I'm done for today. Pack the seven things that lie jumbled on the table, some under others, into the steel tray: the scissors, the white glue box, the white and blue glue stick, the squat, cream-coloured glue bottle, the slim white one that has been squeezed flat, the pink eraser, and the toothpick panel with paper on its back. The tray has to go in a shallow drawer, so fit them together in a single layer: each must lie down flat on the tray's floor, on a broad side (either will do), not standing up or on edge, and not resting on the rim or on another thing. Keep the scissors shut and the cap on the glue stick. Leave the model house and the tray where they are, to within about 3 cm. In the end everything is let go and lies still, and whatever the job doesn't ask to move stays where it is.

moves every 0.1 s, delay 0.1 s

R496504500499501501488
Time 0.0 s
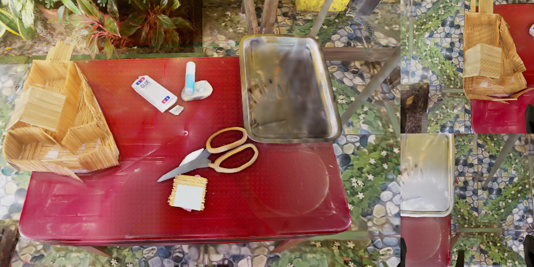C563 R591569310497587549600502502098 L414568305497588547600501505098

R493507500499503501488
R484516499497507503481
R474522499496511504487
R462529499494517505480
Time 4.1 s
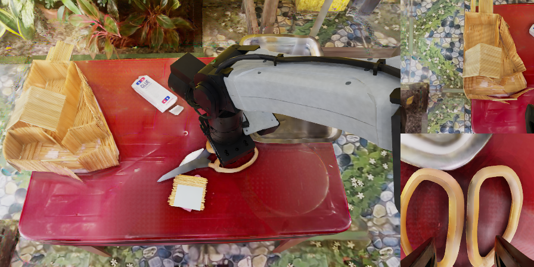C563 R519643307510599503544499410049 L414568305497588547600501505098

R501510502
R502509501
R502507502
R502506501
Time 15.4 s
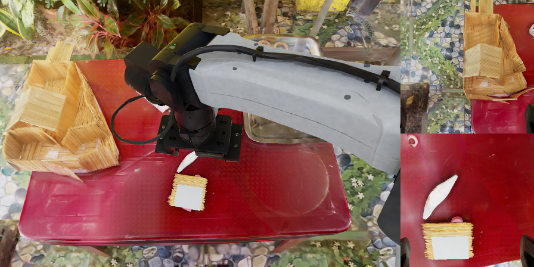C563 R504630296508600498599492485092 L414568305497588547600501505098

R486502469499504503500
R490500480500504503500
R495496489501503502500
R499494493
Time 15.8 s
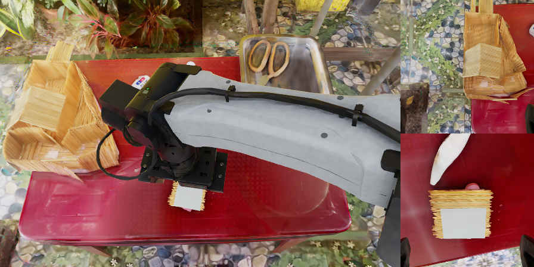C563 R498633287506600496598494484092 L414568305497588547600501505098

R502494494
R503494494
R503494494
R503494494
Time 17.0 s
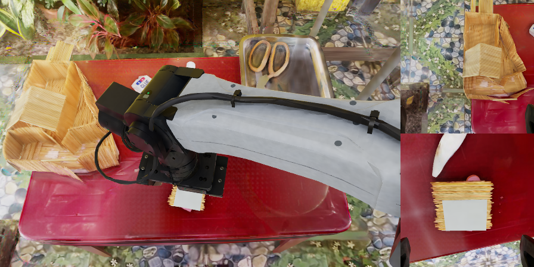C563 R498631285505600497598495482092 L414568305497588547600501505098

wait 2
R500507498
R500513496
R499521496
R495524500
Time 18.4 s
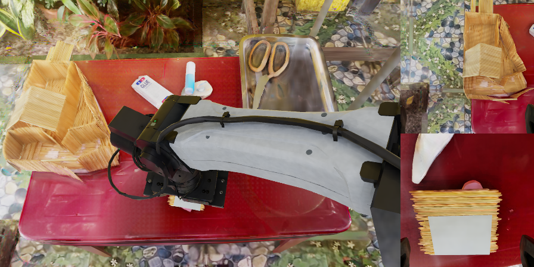C563 R499642283505600497598495483092 L414568305497588547600501505098

R497513502
R498513501
R498512501
R498512501
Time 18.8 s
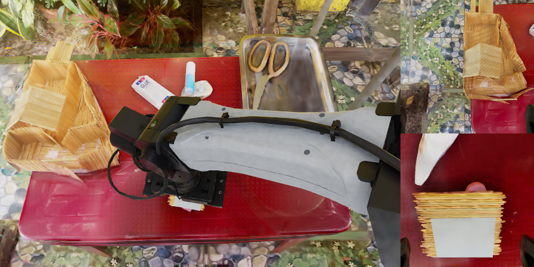C563 R499643284504600497598496483092 L414568305497588547600501505098

R499510501
R499506501
R499501501
hold
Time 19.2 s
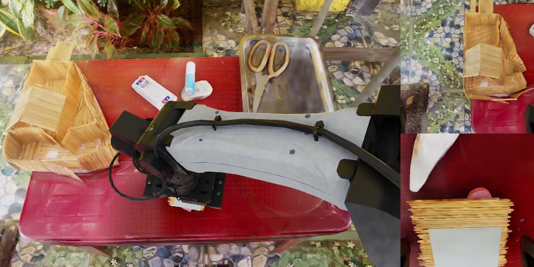C563 R499646284505600497598495483092 L414568305497588547600501505098

hold
R500500500500501499470
R500500500500500499470
R500499500500500500485
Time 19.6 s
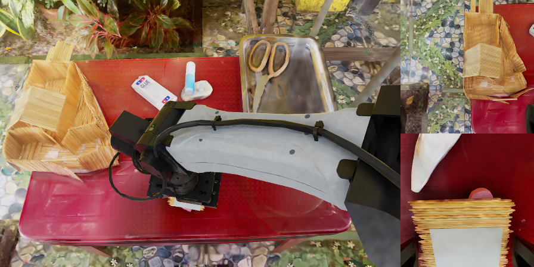C563 R498646284505600497598495482075 L414568305497588547600501505098

R500499501500500500492
R500499501500500500492
R500499501500500500492
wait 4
R500493500
R500488500
R500476500
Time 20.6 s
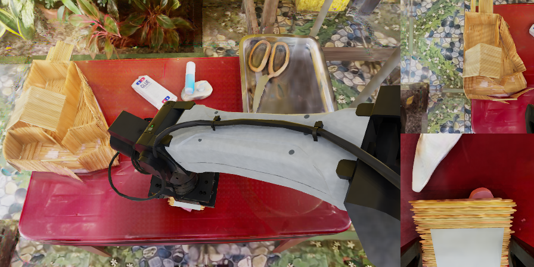C563 R498645284505600497598494482072 L414568305497588547600501505098

R501466500
R505457502
R509451504
R520452512
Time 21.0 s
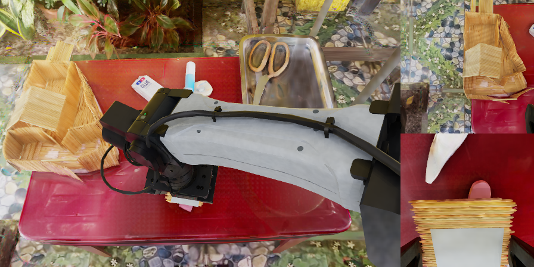C563 R498638284506600496598493483072 L414568305497588547600501505098

R528456519
R543468530
R550479536502499501490
R557487541502498501490
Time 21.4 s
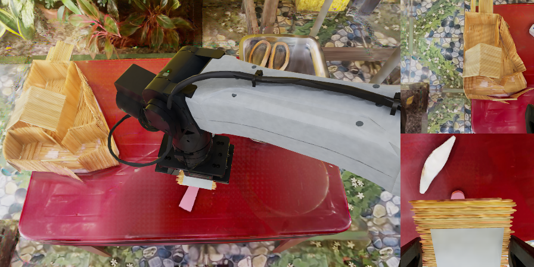C563 R507628293505600496598494479072 L414568305497588547600501505098

R560491543502496501490
R558493547503495502490
R557494548504494503490
R553499546505494503490
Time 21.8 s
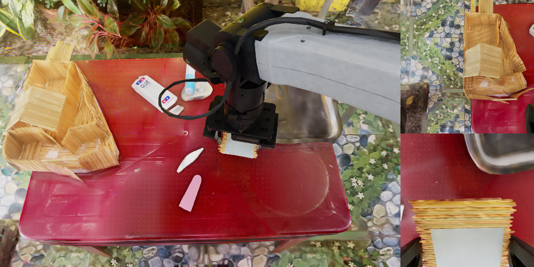C563 R528629308507600495597492477072 L414568305497588547600501505098

R550503544505493503490
R541508537505493503490
R533512532505493503490
R522514522504494502490
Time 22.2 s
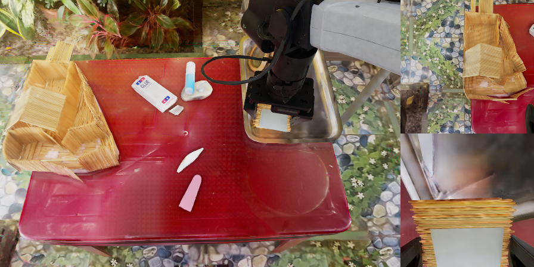C563 R542630320505600498597494477072 L414568305497588547600501505098

R513515515503495501490
R505511509502496501490
R502507506501497501490
R501504504
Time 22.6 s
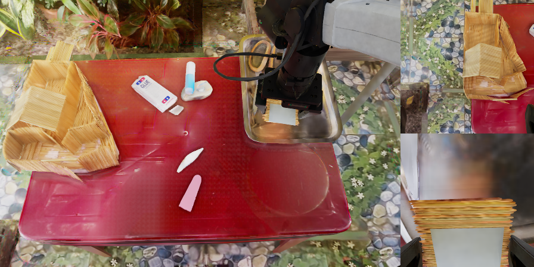C563 R546633324505600500598495481072 L414568305497588547600501505098

R501503503
R501502503
R501501503
R501501502
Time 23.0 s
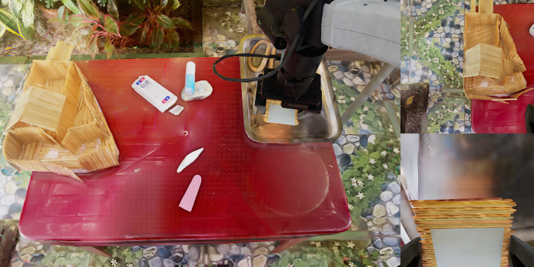C563 R546634325505600500598495482072 L414568305497588547600501505098

hold
hold
hold
hold
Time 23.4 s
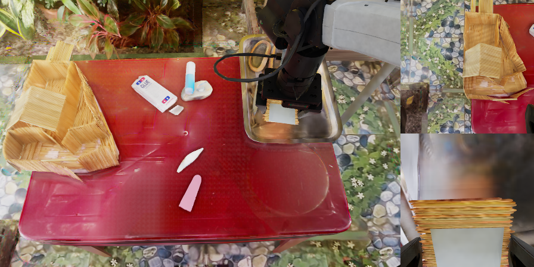C563 R547634325505600500598495482072 L414568305497588547600501505098

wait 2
R499507500
R499515500
R499522500
R499525501
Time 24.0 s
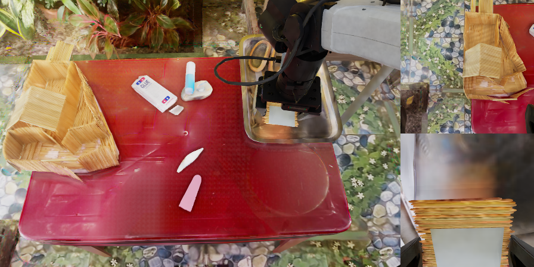C563 R547637324505600500598495482072 L414568305497588547600501505098

R498523503
R498519503
R498514504
R498511503
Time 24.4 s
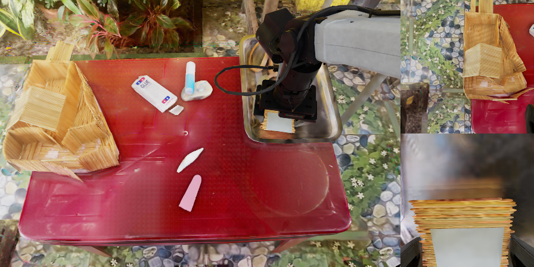C563 R547643325505600501598496482072 L414568305497588547600501505098

R498509501
R499508500
R499507499
R499506499
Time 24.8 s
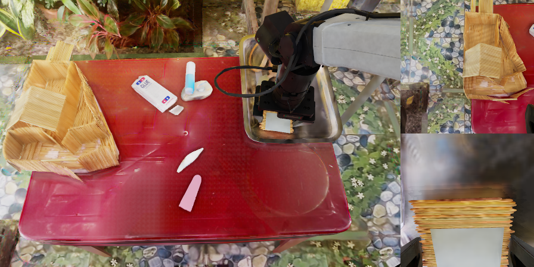C563 R547644325504600502598496482072 L414568305497588547600501505098

R499505499
R499505499
R499505499
R499504499
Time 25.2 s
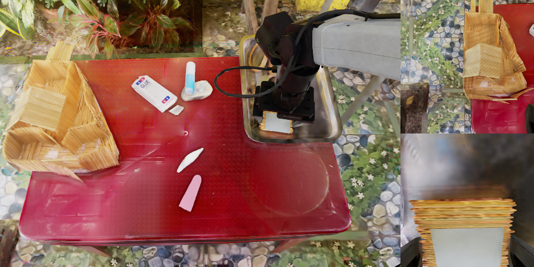C563 R547644325504600501598496482072 L414568305497588547600501505098

hold
hold
R499499501501500500514
R500499501501500500509
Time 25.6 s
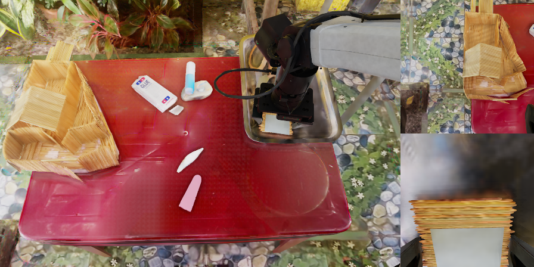C563 R547645325504600500598496482073 L414568305497588547600501505098

R500499501501500500505
hold
hold
hold
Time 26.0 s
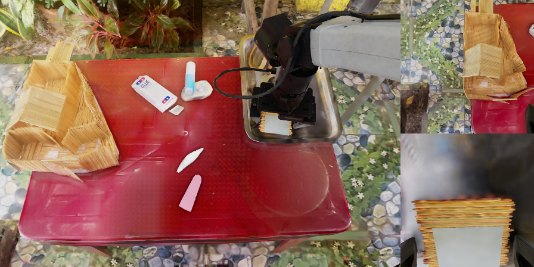C563 R547645325504600501598496482080 L414568305497588547600501505098

hold
R501494499
R501488499
R501476499
R501463500
R497451499
R493444497502501501500
R486451487501502501500
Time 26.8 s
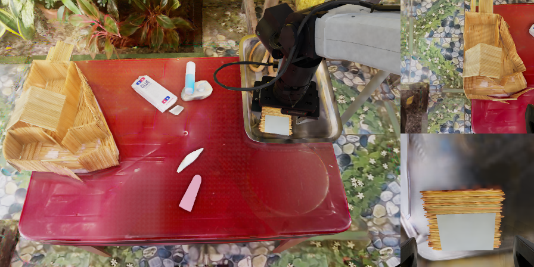C563 R547638325504600500598496482080 L414568305497588547600501505098

R477460477499503501500
R465474464498504501491
R457481459499506501491
R449485455500508502487
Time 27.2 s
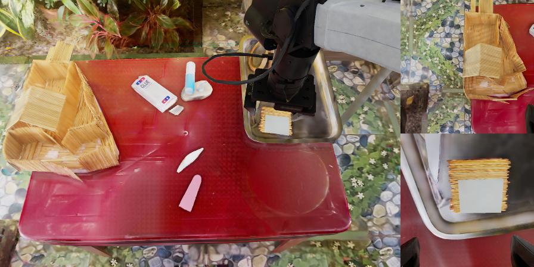C563 R537629318504600501598496481072 L414568305497588547600501505098

R447489451500510502491
R447492449499511502487
R448494450499512503491
R451499453499513503487
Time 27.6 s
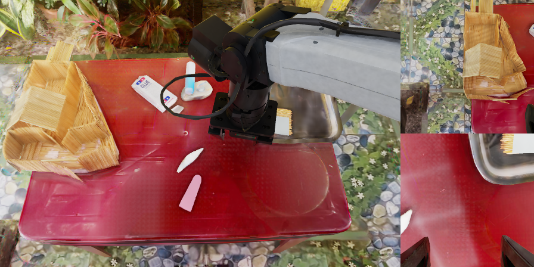C563 R520628305503600500598497478057 L414568305497588547600501505098

R452503457500513502491
R458509465500512502500
R462515473500511502500
R472515483500509502500
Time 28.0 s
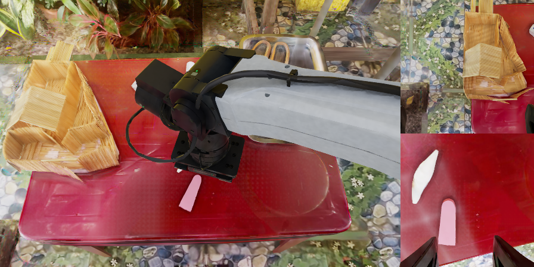C563 R507630290501600499596498471047 L414568305497588547600501505098

R479511490501507502500
R486505496501505502500
R491502498500503502500
R494501499
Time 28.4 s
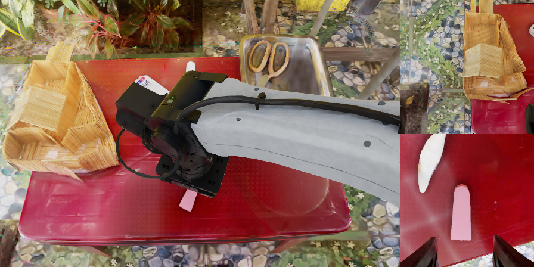C563 R501633287500600500594500466047 L414568305497588547600501505098

R496501498
R496501498
R497501498
R497501499
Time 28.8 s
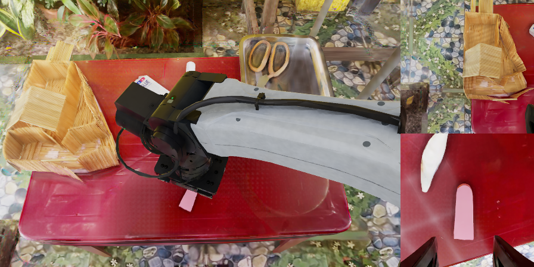C563 R501634286499600499594500465047 L414568305497588547600501505098

R497499499
R497498499
R498498499
hold
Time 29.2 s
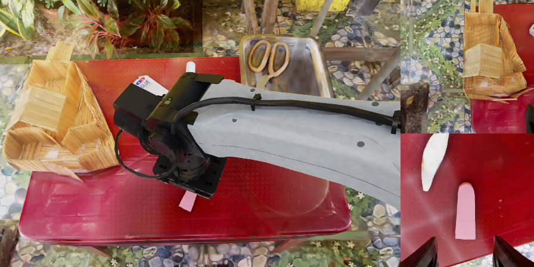C563 R500634286499600499594501465047 L414568305497588547600501505098

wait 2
R501513500500501499500
R501526500500502499500
R502534500
R503536499
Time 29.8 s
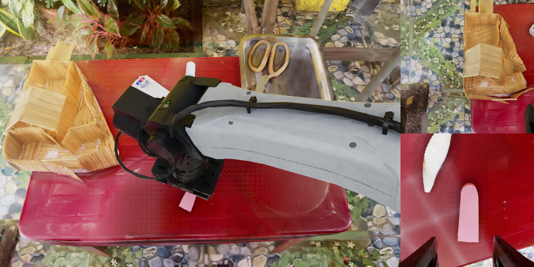C563 R500638286500600499593500464047 L414568305497588547600501505098

R501527500
R499519501
R500513501
R501512500
